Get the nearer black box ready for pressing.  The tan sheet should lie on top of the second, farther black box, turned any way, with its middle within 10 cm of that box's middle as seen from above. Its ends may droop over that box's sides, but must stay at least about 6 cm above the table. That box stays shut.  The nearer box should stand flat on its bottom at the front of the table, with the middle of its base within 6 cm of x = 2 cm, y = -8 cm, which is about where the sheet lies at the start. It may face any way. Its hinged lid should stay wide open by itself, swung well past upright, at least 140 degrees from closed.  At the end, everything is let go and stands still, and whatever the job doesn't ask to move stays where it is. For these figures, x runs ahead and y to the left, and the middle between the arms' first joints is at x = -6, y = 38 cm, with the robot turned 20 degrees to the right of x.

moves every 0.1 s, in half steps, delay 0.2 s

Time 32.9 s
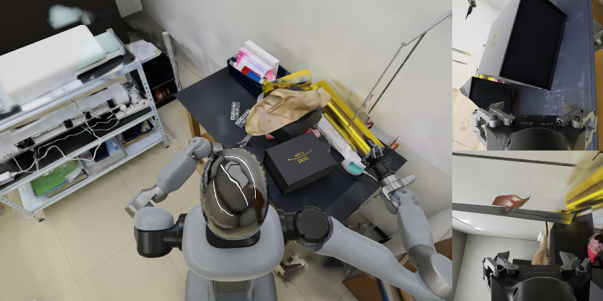C558 R642735411469500595509600503090e635694265 L535785421586549516461582459102e411758340

L523506505502506506500
L531504505501508504500
L529504506503506503500
L527506506504506505500
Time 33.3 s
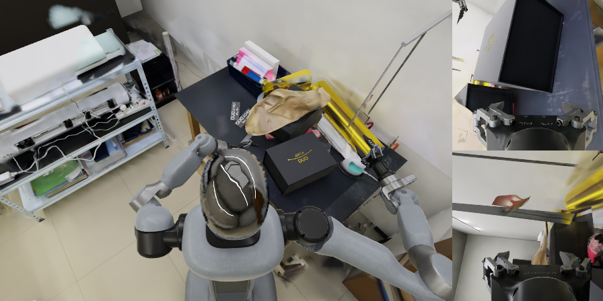C558 R642735411469500595509600503090e635694265 L539785422585551512457582462102e415756344

L528504504502506506500e514484531
L525502507501506504500e510480532
L516504505
L516504503501504504500
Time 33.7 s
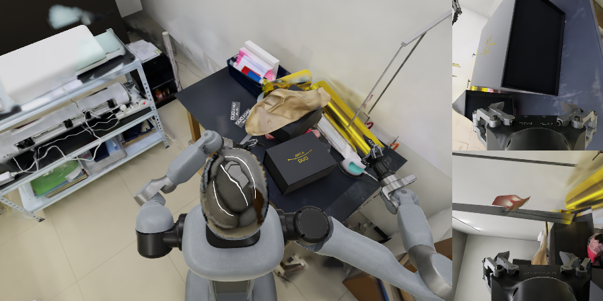C558 R642735411469500595509600503090e635694265 L545786423584553510453581466102e419755349

L516504505503504503500
L519500507503504503500
L514504504501504504500e503482524
L514502504e500478525
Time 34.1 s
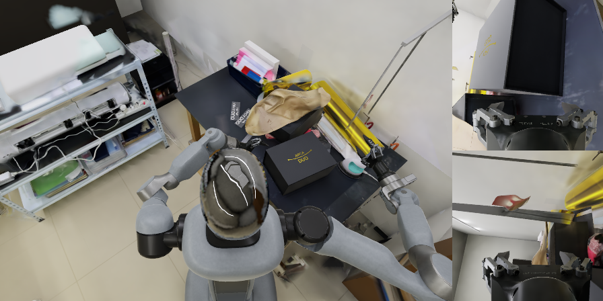C558 R642735411469500595509600503090e635694265 L548786424583555509450581468102e421752353

L509504508501504502500
L508506506501504502500
L510502505
L509502503501502504500
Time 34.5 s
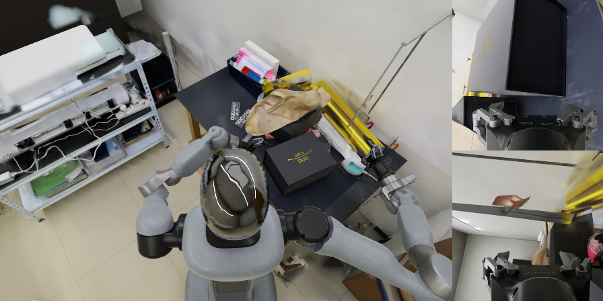C558 R642735411469500595509600503090e635694265 L550786425583556507448580470102e422750357

L509502503e500480519
L511500503503502501500e496478520
L506504505
L506506505501502502500
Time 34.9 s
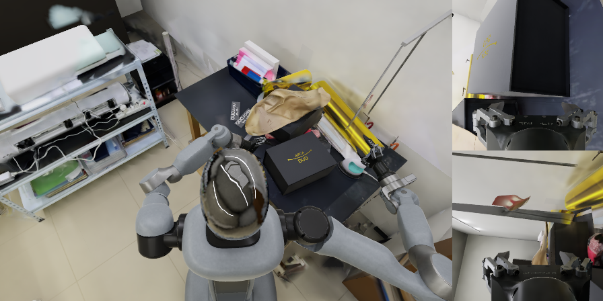C558 R642735411469500595509600503090e635694265 L553786425582557506447580472102e423748359

L509502503501504502500
L511500503
L508502504501502504500e502480518
L508504504e498476521
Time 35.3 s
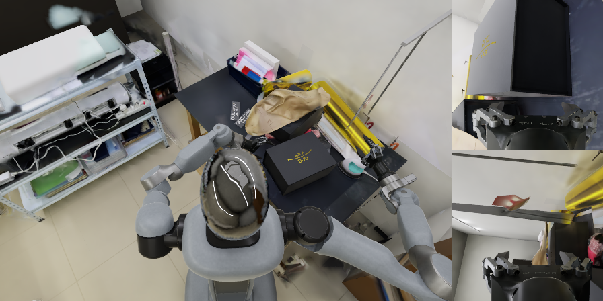C558 R642735411469500595509600503090e635694265 L554787426582557505446580473102e424745362

L504502505
L499504503
hold
hold
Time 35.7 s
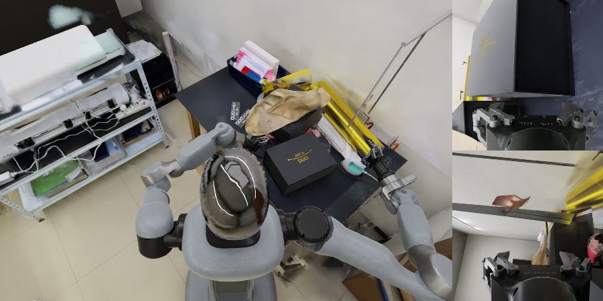C558 R642735411469500595509600503090e635694265 L555787426581558505444579474102e425743364

hold
L528502510
L557502520500502500500
L548500514
L528504504
L525508492e508484512
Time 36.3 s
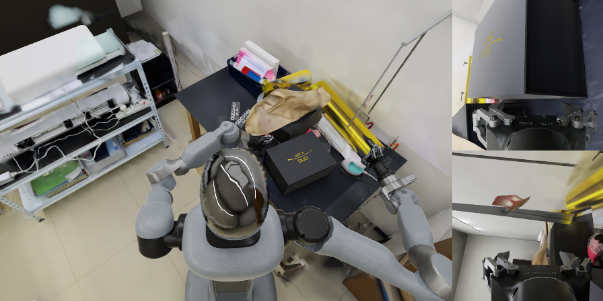C558 R642735411469500595509600503090e635694265 L564786428581558504445579474102e431742367

L533500473e504486511
L521500468
L542498468
L565498473
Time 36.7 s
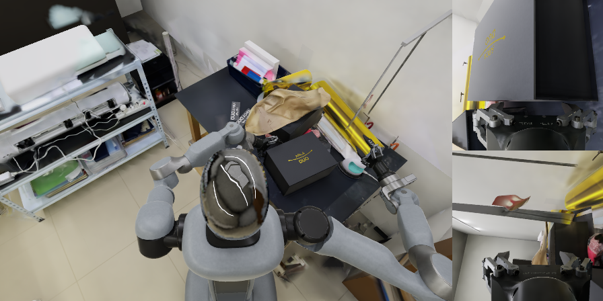C558 R642735411469500595509600503090e635694265 L567787426581559505444579474102e435740369

L581498479500506500500
L576500489e561478521
L549502497e539478517
L535504472502502499500
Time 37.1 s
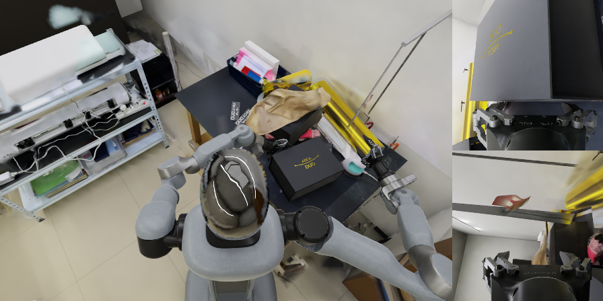C558 R642735411469500595509600503090e635694265 L582787422581558503444579475102e442740370

L534504449501504497500
L533500444499506496500
L528498437499506496500
L521498433501504497500e489502497
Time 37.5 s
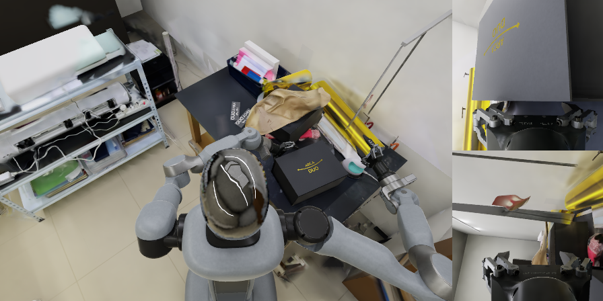C558 R642735411469500595509600503090e635694265 L588787416582558502444580476102e445739371

L519498433501506497500e488498502
L520496431501508497500
L521496433501506496500
L519498435501506496500
